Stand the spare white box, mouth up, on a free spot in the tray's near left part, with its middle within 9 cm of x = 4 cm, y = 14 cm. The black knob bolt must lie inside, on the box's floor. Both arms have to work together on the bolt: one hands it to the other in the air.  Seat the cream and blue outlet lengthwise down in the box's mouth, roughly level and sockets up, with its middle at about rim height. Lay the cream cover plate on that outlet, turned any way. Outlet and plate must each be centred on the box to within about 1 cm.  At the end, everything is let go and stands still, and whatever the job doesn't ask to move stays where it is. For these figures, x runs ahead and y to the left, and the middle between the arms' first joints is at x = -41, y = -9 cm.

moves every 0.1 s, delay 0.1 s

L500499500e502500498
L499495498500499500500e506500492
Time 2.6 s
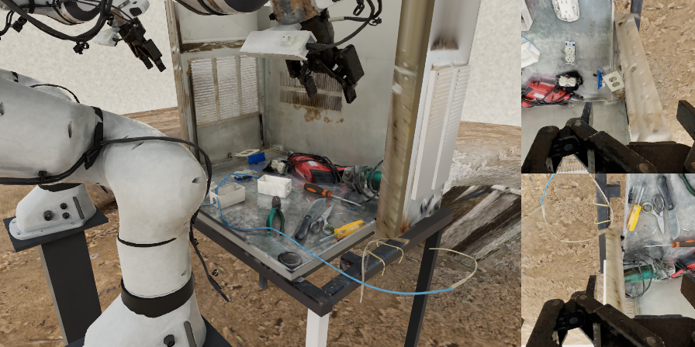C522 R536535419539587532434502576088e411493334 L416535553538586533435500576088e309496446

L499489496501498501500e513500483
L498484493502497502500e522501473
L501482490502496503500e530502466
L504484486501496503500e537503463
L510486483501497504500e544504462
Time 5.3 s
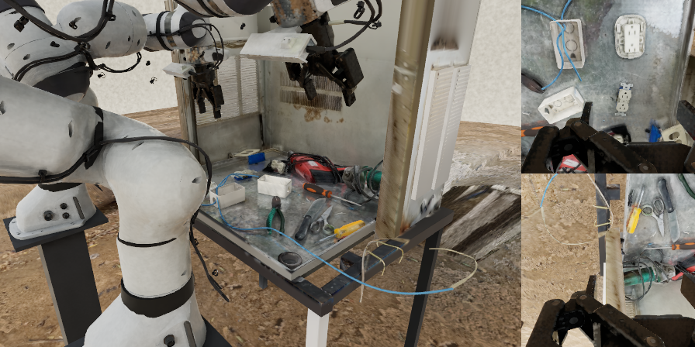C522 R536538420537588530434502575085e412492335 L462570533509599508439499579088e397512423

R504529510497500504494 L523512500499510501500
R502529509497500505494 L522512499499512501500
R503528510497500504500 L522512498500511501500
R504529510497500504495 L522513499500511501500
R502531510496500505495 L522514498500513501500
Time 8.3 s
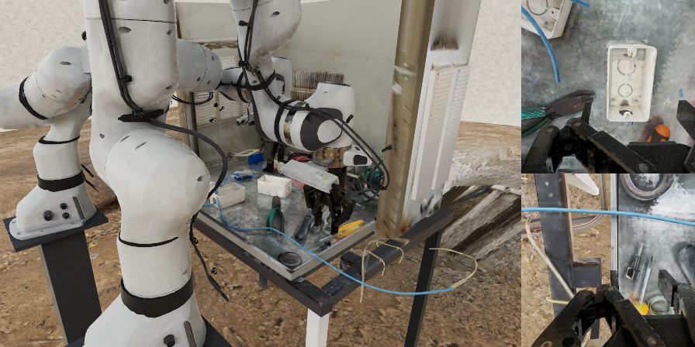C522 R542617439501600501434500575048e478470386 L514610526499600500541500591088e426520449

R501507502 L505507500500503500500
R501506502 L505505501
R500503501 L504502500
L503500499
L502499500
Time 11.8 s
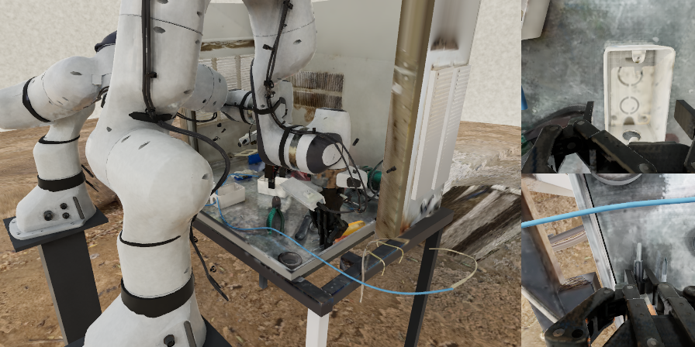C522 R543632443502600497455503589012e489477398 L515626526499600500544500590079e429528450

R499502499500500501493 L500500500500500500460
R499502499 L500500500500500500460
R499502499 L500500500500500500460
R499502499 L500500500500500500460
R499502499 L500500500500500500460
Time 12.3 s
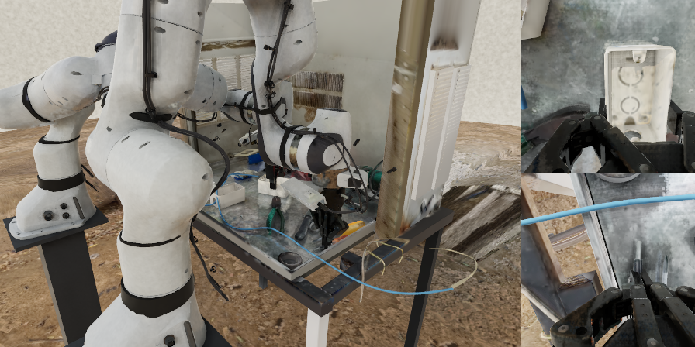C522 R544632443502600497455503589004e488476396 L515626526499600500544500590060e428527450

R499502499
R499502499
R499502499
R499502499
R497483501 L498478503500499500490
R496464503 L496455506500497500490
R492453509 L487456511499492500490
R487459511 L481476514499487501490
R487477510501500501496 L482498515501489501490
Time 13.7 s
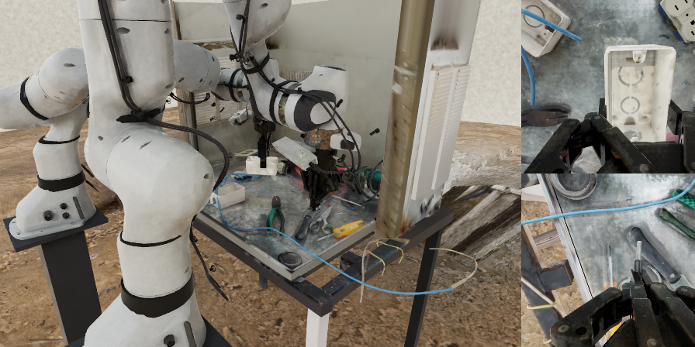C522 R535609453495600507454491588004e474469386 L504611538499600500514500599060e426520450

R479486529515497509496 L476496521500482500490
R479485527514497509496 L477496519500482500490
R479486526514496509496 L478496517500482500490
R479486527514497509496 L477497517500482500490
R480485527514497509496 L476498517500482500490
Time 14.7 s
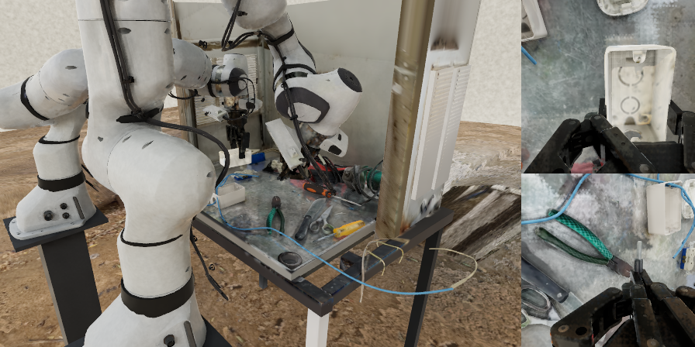C522 R515598479462580548457440567004e473469387 L479610556500600499448500585060e426520451

R482486526514497508496 L475500512500482500490
R481485527514497508496 L475500512500482500490
R481485528515497508496 L476503512500482500490
R481485527515497508496 L476506512500482500490
R483486525513497508496 L484515508500488500490
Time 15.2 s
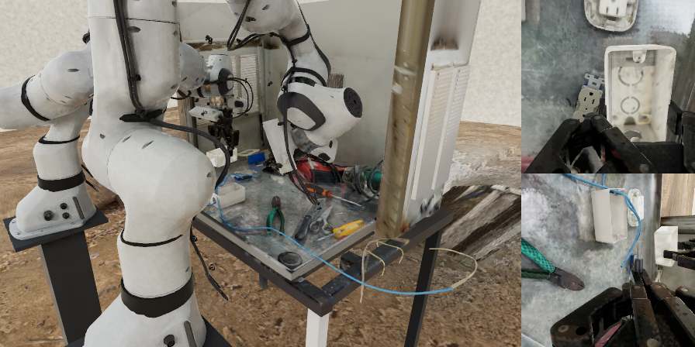C522 R504591493447557563467418546004e477471391 L464611563500600499420500560060e427521451

R486487521511498506496 L493521503501495500490
R488489517509499505496 L499522500
R492491511506499503496 L499512500
R494492510505499502496 L499507501
R494491511506499503496 L500507501
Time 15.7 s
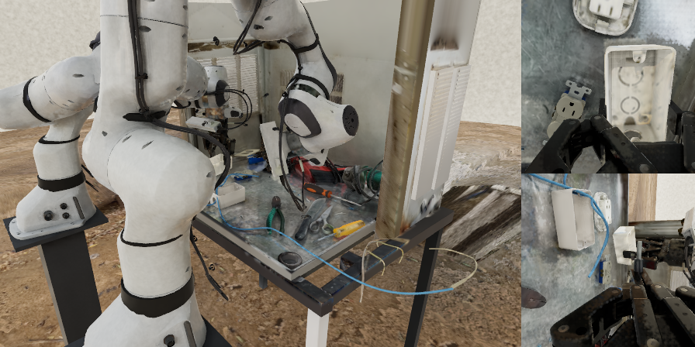C522 R499589499442545568473411536004e480473395 L462620564500600500417500556060e429525452

R492491510506499503496 L500511501
R495493508505499502496 L501509501
R495492508504499502496 L501506500
R494492508504499502496 L501506500
R495493508504500502496 L500506501
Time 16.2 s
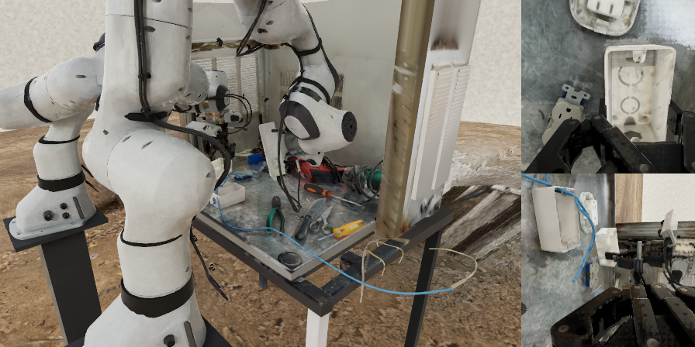C522 R497587503439538569476407530004e482474397 L462624564500600500417500556060e430526453

R496493507504500501496 L500507501
R497494505503499501496 L500503501
R498495503
R499495502
R498494501
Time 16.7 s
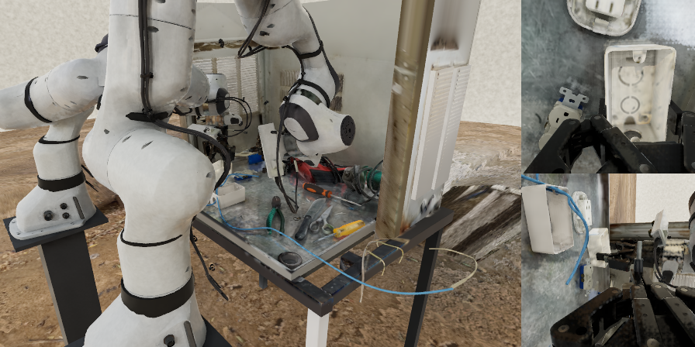C522 R496586505438535570478406527004e483475398 L462626564500600500417500556060e430527453

R498494501
R499496501
hold
hold
hold
L500500500500499500518
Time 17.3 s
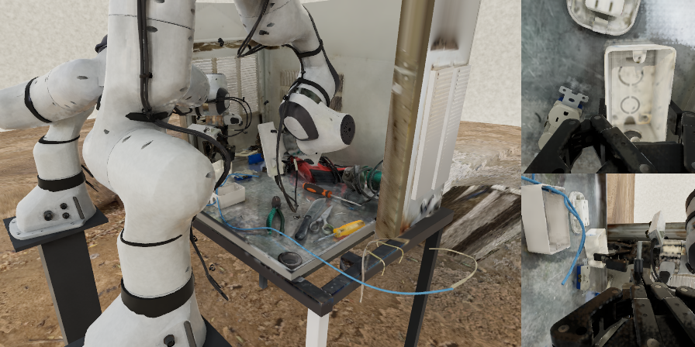C522 R495585505438534570478406526004e482475398 L462626564500600500417500556060e430527453

L500500500500499500518
L500500499499500500518
L500499499499500500511
L501478499
L501457498
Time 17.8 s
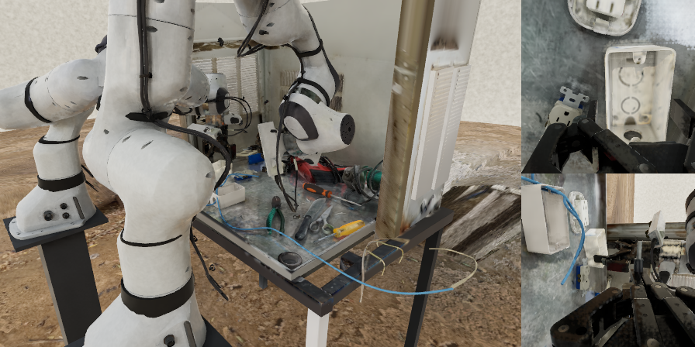C522 R495585505438534570478406526004e482474397 L462625564500600500417500556078e429526453

L506450481495502495493
L509460468491503491494
L507476466490504490489
L509482469491504491494
L508487475493503492494
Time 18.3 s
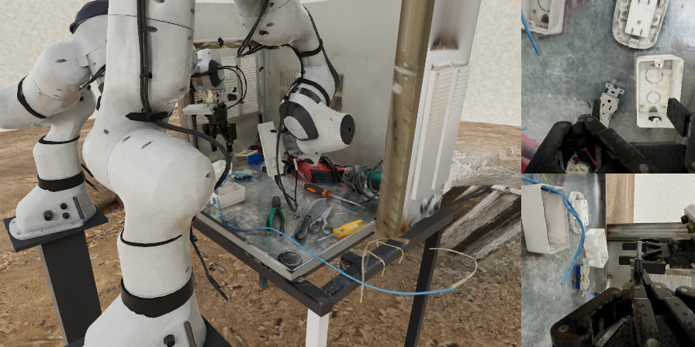C522 R495585505438534570478406526004e482474397 L467605553512599488421517559069e422513449

L508485475493503492492
L509483471492503491494
L508484474492503492494
L507485475492503492492
L509485472491503491494
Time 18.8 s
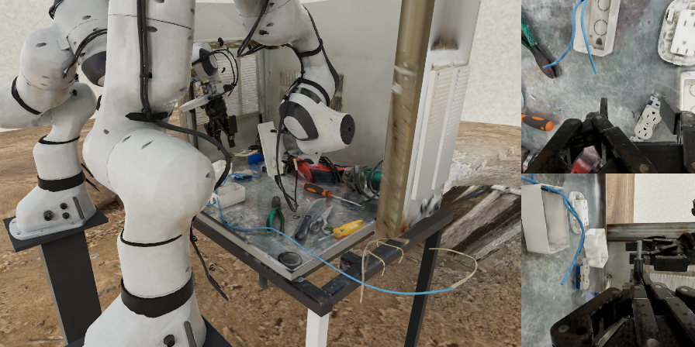C522 R495585505438534570478406526004e482474397 L472597539526593474429537559058e415503447

L508485474492503492495
L507485474493503492494
L509484472492503491493
L507485474492503492500
L507485475493503492494
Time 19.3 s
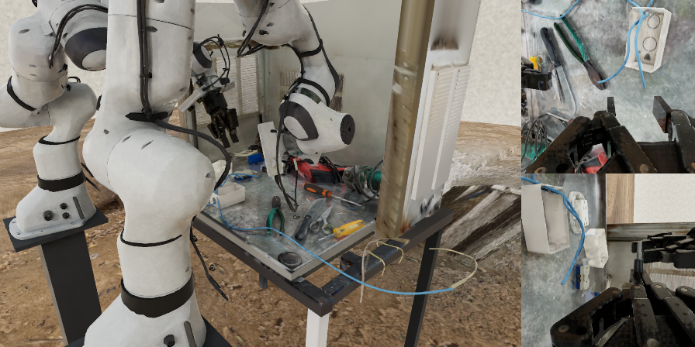C522 R495585505438534570478406526004e482474397 L478589525539583459440556557045e408496447

L509484474492503492494
L507485475493502492495
L503492486496501496500
L502494489497501497493
L504493487496502496493
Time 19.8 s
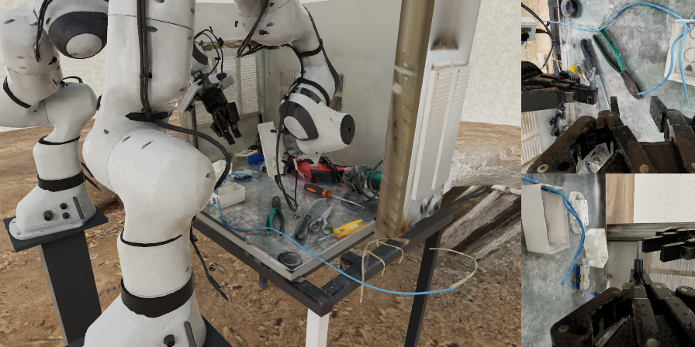C522 R495585505438534570478406526004e482474397 L482582515546573450449568553037e402491447

L505492487496502496500
L502495490497501497500
L502496492497501498500
L501496493498501498500
L502496494498500498500
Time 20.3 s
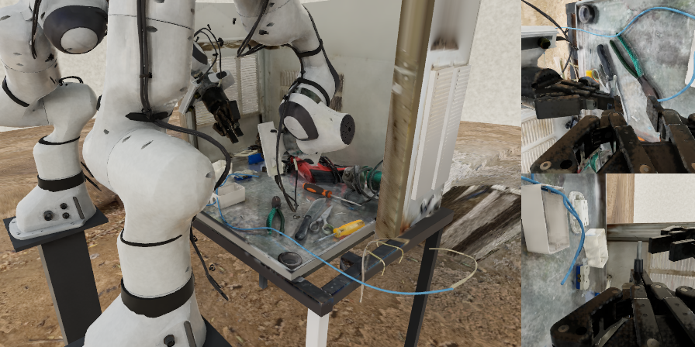C522 R495585505438534570478406526004e482474397 L484579510549568445455574550032e400489447

L502496493498500498500
L501497492498501498500
L501497495
L500499498
hold
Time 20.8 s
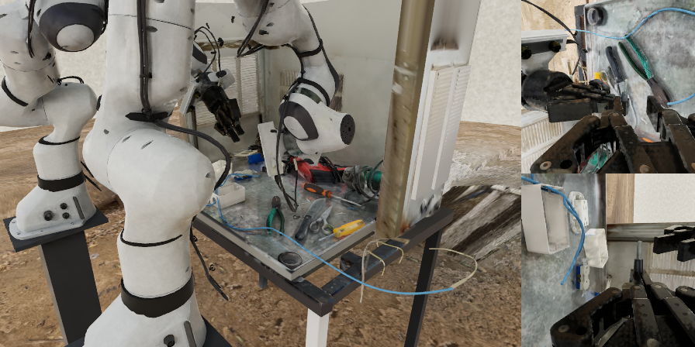C522 R495585505438534570478406526004e482474397 L485577507550565443458576549032e399488447

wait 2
L504506492
L508510487
L510513487
L507510491
L504506496
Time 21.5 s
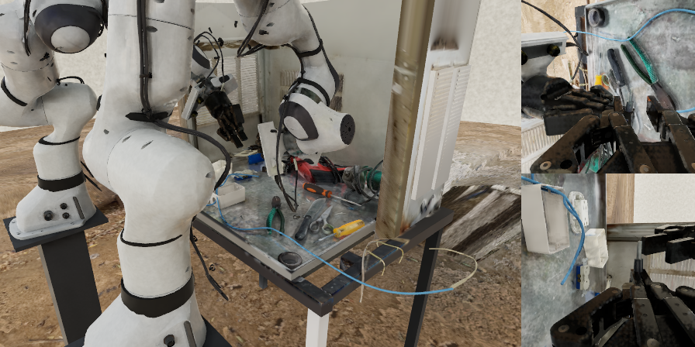C522 R495585505438534570478406526004e482474397 L488581502550565442458576549032e399489446

L504505496
L504505496
L504506496
L504506497
L504505496
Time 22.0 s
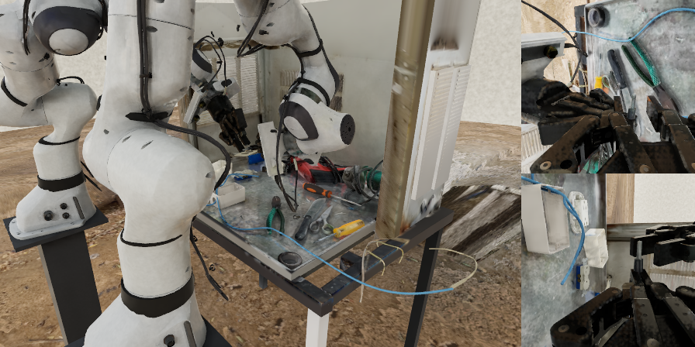C522 R495585505438534570478406526004e482474397 L489583500550564442458576549032e399490445

L504505496
L503504498500499500468
L502502500500499500468
L500501501500500500472
L500501501500500500481
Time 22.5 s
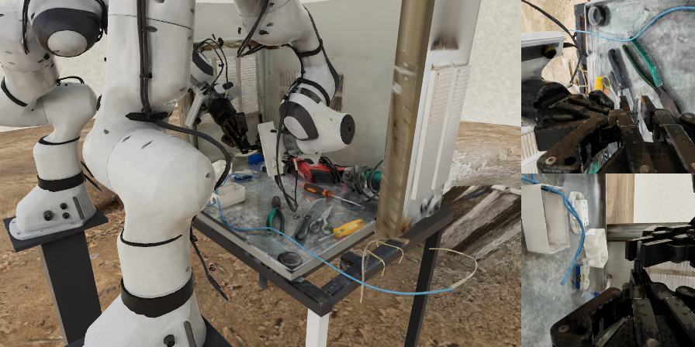C522 R495585505438534570478406526004e482474397 L491585499551564443458577548014e399490445

L500501501500500500490
L500500501500500500491
L500500501500500500491
L500501501500500500491
hold
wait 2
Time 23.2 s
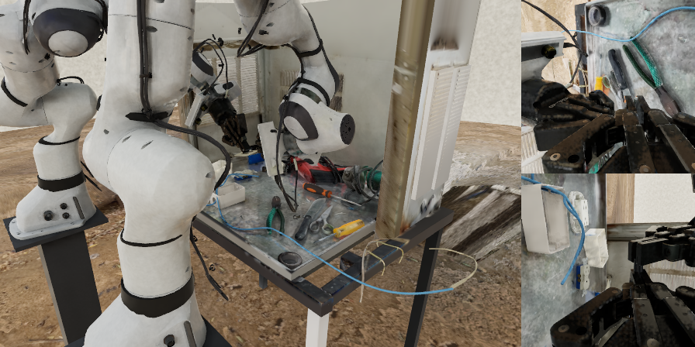C522 R495585505438534570478406526004e482474397 L491585499551564442458577548008e400490445

hold
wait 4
R500500500500500500528
R500500500500500500528
R500500500500500500526
R500500500500501499516 L500497495
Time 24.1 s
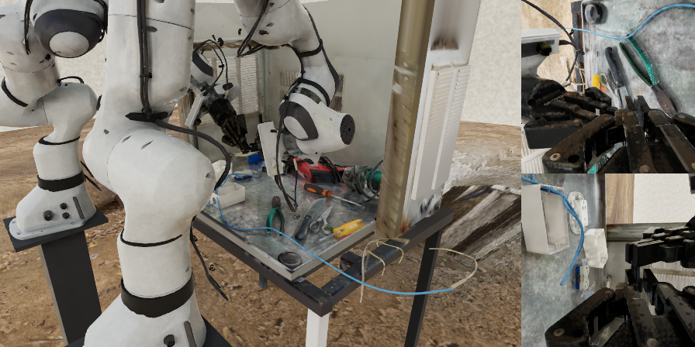C522 R495585505437534570478406526025e482474397 L491586499551565443458576549008e400491445

R509495489500500499507 L501497497
R518490478 L500498498
R522487473
R518489472499500500500 L494504512503499503491
R513492472497500498500 L488508524507497506491
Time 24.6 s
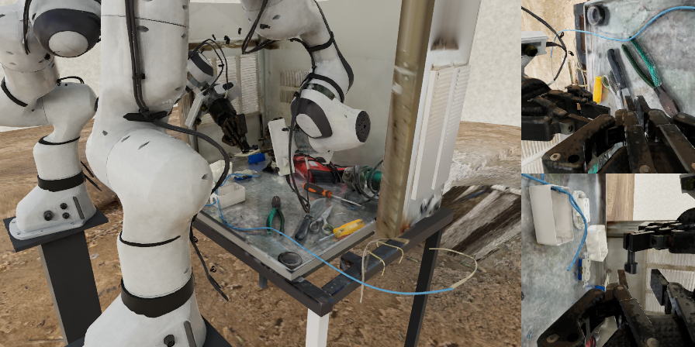C522 R503581497438534571477406526032e481473392 L490585500551565443457576549008e400491445

R513491472497501497500 L486509529509496508491
R512491469497501497500 L487509526508497508491
R510494468496501496500 L487510526509497508491
R508495468495501495500 L488509527508497507491
R508494468495502494500 L487509526508497507491
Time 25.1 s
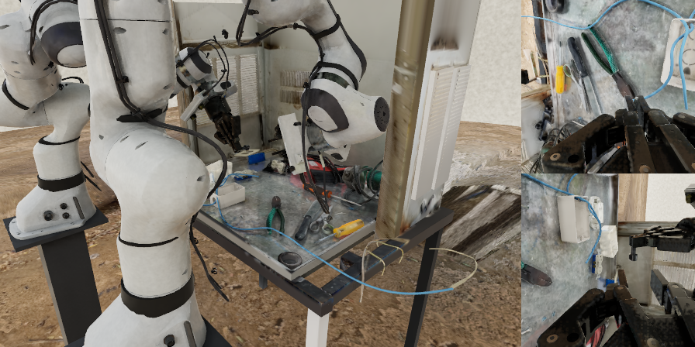C522 R510577481442542570472409531032e475469383 L483590514544579457444562556008e403495442

R508495467494502494500 L487510527509496508491
R508495468495502495500 L488510527509496508492
R509494468495502495500 L488509526508497508492
R509495467494502494500 L487510527508497508491
R508495467494501494500 L488509528508497507491
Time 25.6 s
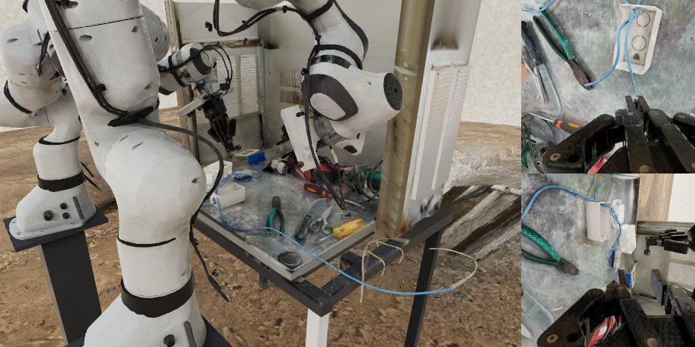C522 R515574464450554568463416540032e464467373 L475595527535590472433544560008e407501440

R507494468495501494500 L488510526509496507491
R509496467495502495500 L487510526509496508491
R509495467495502495500 L488510526508497508492
R508494468495502494500 L488510527508497508492
R508494468494502494500 L487510529509496508492
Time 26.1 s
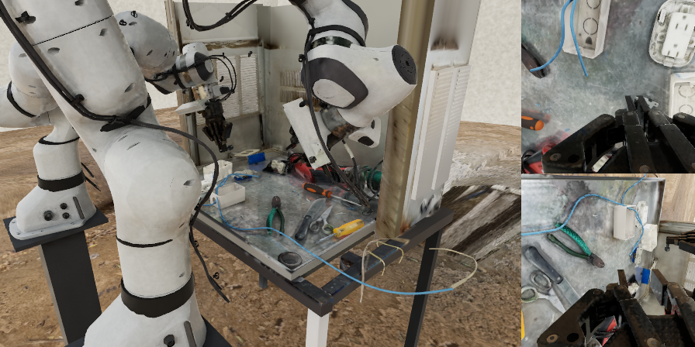C522 R520571447458565564456424548032e453467365 L468599541523597488424526560008e412509439

R508495468495502494500 L487510527508496507492
R509495467495501495500 L488513526508497507492
R508495467495501495500 L488515528508497508492
R508494470495502495500 L489515526508497507492
R504496482497501497500 L494510515505498504492
